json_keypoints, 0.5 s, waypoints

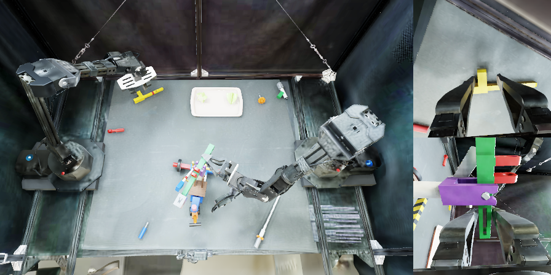R -31 -18 186, 51 86 1, -5 2 100, 18. L 337 259 34, 21 16 -96, 50 -86 -3, 34. Camera -319 -5 974, 41 -2 -91, -2 -100 2
{"right": {"points": [-92.5, -120.9, 185.4, -29.8, -18.4, 167.5, -31.8, -17.6, 205.3]}, "left": {"points": [311.6, 240.0, 149.5, 350.6, 235.7, 32.9, 323.3, 282.8, 34.7]}}

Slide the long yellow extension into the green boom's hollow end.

{"right": {"points": [-92.4, -121.0, 185.4, -30.2, -18.3, 176.4, -31.2, -17.9, 196.4]}, "left": {"points": [312.0, 245.2, 131.0, 350.0, 242.3, 14.1, 322.6, 288.4, 16.4]}}
